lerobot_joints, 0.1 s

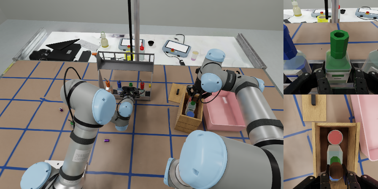R joints 74 -100 113 -105 -90 -1, 439 -368 244, 0 0 -100, -26 -97 0, 29. L joints -116 -135 -114 38 112 -13, 619 33 80, 88 -2 -47, -2 -100 0, 47. Camera -110 -63 949, 63 1 -78, 4 -100 1
{"right_j1.pos": 73.7, "right_j2.pos": -100.0, "right_j3.pos": 112.7, "right_j4.pos": -104.7, "right_j5.pos": -90.1, "right_j6.pos": -1.4, "right_grip.pos": 33, "left_j1.pos": -116.5, "left_j2.pos": -134.6, "left_j3.pos": -113.6, "left_j4.pos": 37.9, "left_j5.pos": 112.4, "left_j6.pos": -13.1, "left_grip.pos": 53}

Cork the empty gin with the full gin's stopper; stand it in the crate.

{"right_j1.pos": 73.7, "right_j2.pos": -99.3, "right_j3.pos": 114.7, "right_j4.pos": -107.3, "right_j5.pos": -90.1, "right_j6.pos": -1.4, "right_grip.pos": 0, "left_j1.pos": -116.5, "left_j2.pos": -134.6, "left_j3.pos": -113.6, "left_j4.pos": 38.0, "left_j5.pos": 112.3, "left_j6.pos": -13.0, "left_grip.pos": 8}
